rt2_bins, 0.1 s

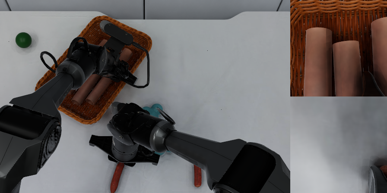R 295 88 14, 1 9 -100, -28 -96 -9, 11. L 541 111 34, 45 -17 -88, -53 -84 -11, 33. Camera -7 38 931, 46 0 -89, -1 -100 0

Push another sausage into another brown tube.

0 128 127 135 128 128 128 238 128 128 128 128 128 128 184
